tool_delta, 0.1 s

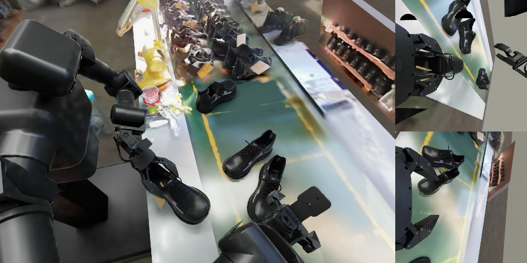R 295 631 140, 58 74 34, 51 0 -86, 107. L -104 735 266, 68 57 -47, -57 0 -82, 76. Camera 864, 0 82 57, 100 0 0

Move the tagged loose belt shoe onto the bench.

R500500500500500500501 L475501515500499500459
